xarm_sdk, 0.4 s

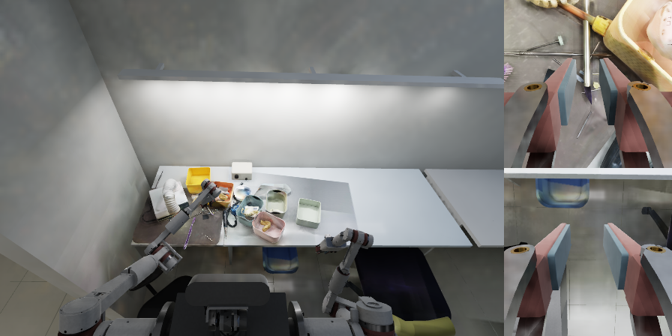R 398 -406 131, 24 1 -97, 2 -100 -1, 28. L 702 184 68, 27 8 -96, 55 -83 8, 20. Camera -105 -30 1217, 70 -3 -72, -1 -100 3
right.set_servo_cartesian([397.8, -405.9, 131.1, -179.4, -13.9, 0.8])
right.set_gripper_position(309)
left.set_servo_cartesian([701.8, 183.5, 67.6, 175.2, -15.7, 34.5])
left.set_gripper_position(216)

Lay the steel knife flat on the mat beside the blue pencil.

right.set_servo_cartesian([397.8, -405.7, 131.2, -179.4, -13.9, 0.9])
right.set_gripper_position(324)
left.set_servo_cartesian([705.4, 185.4, 56.8, 175.3, -15.9, 34.6])
left.set_gripper_position(224)
